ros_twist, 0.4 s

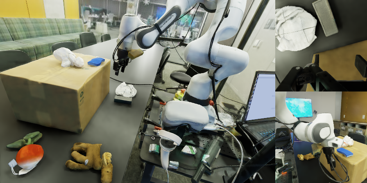R 473 -110 224, 12 -6 -99, 18 98 -4, 66. Camera 179 664 566, 17 -86 -49, -95 -28 15

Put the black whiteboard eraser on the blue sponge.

twist: {linear: {x: -0.028, y: -0.020, z: -0.117}, angular: {x: 0.00, y: 0.00, z: 0.54}}
gripper: {position: 0.066}
